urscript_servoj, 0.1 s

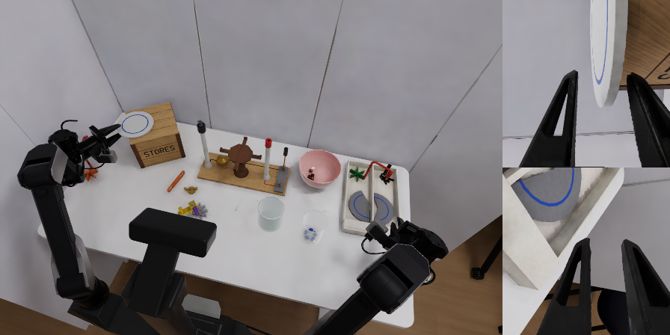R joints -40 108 -36 -43 36 -88, 374 -518 110, 91 -1 -42, 39 -35 85, 19. L joints 29 129 -54 -73 -55 92, 492 437 149, 89 -46 -6, -5 2 -100, 36. Camera -138 -195 965, 57 14 -81, 24 -97 0
servoj([-0.7002, 1.8782, -0.6216, -0.7456, 0.6256, -1.5444]) # right
rq_move(205) # right
servoj([0.5023, 2.2528, -0.9421, -1.2741, -0.9671, 1.6056]) # left
rq_move(161) # left

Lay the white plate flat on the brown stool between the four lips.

rq_move(202) # right
servoj([0.5024, 2.2572, -0.9486, -1.2713, -0.9665, 1.6051]) # left
rq_move(255) # left
